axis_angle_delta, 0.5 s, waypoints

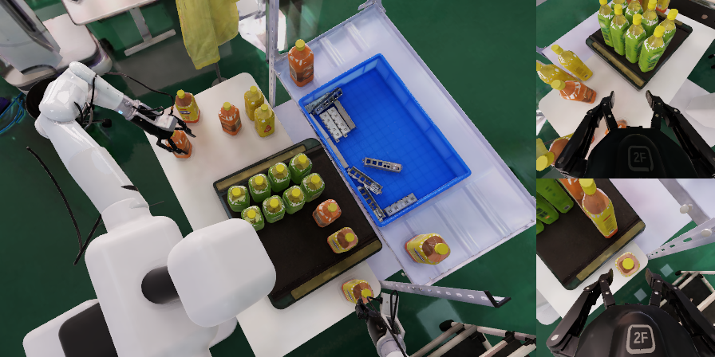R 503 -320 263, 26 34 -91, 79 -61 0, 65. L 186 469 280, 48 -48 -73, -72 -70 -2, 66. Camera 235 -75 1446, 13 24 -96, 89 -46 0

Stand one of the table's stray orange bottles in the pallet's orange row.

right position: 0.0 0.0 0.0; rotation: 0.68 -0.20 0.71 0.1; gripper: 6.6
left position: -7.4 12.3 -1.5; rotation: 0.03 0.10 0.99 28.2; gripper: 6.6
